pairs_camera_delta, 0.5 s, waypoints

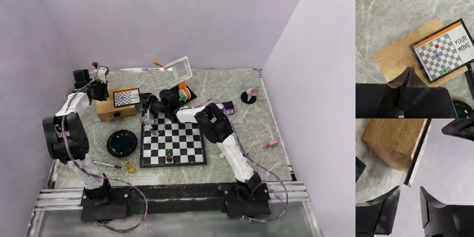R -190 -104 1068, -93 -12 35, -27 -43 -86, 38. L -360 -124 1023, 19 -29 94, 96 25 -12, 0. Camera 953, 2 -52 -86

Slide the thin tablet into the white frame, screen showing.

R: position x=-32 y=-6 z=+12 rotation rx=-0.2 ry=+0.5 rz=+1.3 grip=+1 | L: rotation rx=-0.1 ry=+0.4 rz=+0.0
